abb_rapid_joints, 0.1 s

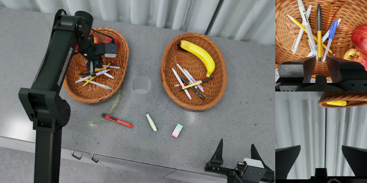R joints 0 3 1 -2 4 1, 245 -257 174, 100 -5 -6, 5 100 0, 84. L joints 0 148 145 -80 13 76, 519 211 74, 12 -25 -96, 97 23 6, 23. Camera 93 10 775, 42 5 -90, 14 -99 1
T_ROB_R: MoveAbsJ [0.1,2.8,1.3,-1.5,3.7,0.6], vmax, fine, tool0;
T_ROB_R: g_MoveTo 83.8;
T_ROB_L: MoveAbsJ [-0.1,147.6,145.1,-80.4,13.0,76.0], vmax, fine, tool0;
T_ROB_L: g_MoveTo 22.7;

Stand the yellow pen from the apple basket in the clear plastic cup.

T_ROB_L: MoveAbsJ [-0.2,148.4,145.4,-81.1,13.6,76.3], vmax, fine, tool0;
T_ROB_L: g_MoveTo 21.8;
